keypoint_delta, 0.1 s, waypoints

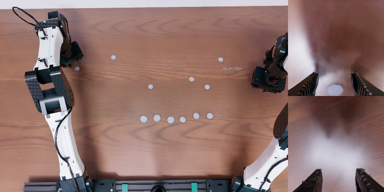R 396 851 327, 0 100 -2, 95 0 -32, 38. L -324 893 464, 0 100 0, 88 0 48, 31. Camera 906, -4 94 33, 100 4 0

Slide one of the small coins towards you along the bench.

R499499500496500500504500498 L498504498488500490516499503
